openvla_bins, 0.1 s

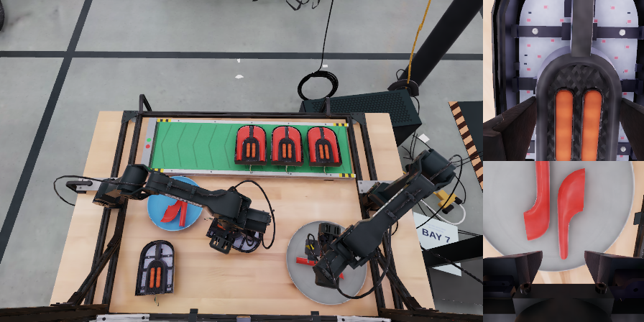R 239 301 906, -18 45 87, -19 86 -48, 60. L -32 214 942, 0 42 91, -41 83 -38, 59. Camera 1034, 0 -41 -91

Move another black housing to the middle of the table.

128 128 128 128 128 128 190 132 122 131 128 118 106 56
